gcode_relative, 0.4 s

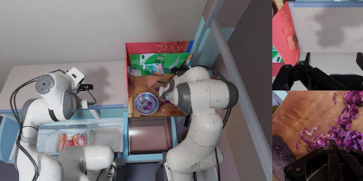R 465 -259 20, 0 0 -100, 74 67 0, 0. L 345 314 405, 48 0 -88, -3 100 -2, 87. Camera -102 -1 1136, 51 2 -86, 0 -100 -2

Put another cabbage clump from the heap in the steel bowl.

T1 G91 G1 X9.9 Y14.8 Z-0.7 A-0.4 B-0.1 C3.5 S0.0
T2 G91 G1 X0.0 Y0.0 Z0.0 A0.0 B0.0 C0.0 S87.1
